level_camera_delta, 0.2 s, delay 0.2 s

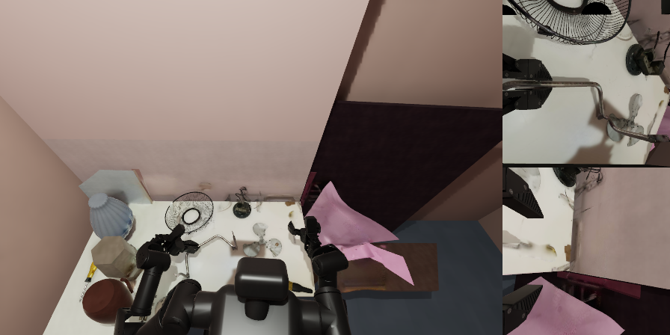R 290 1115 564, -7 57 82, 100 -1 9, 108. L -279 1201 446, 53 81 25, 54 -9 -84, 12. Camera 1256, 1 76 65, 100 -2 0

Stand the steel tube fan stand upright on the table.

L481505497491498497488
